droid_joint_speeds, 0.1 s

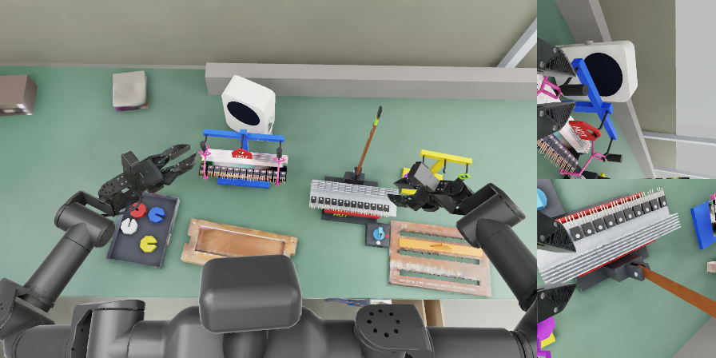R joints -59 -92 81 -102 -44 13 38, 443 -413 142, 38 41 -83, 84 -52 13, 37. L joints -6 59 -22 -107 50 4 -24, 513 184 223, 64 -74 -20, -76 -66 2, 31. Camera 0 -30 1278, 38 -1 -92, 1 -100 1

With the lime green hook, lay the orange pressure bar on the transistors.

[0.14, -0.43, 0.33, -0.13, -0.79, -0.45, -0.90, 0.65, 0.00, 0.00, 0.00, 0.00, 0.00, 0.00, 0.00, 0.71]
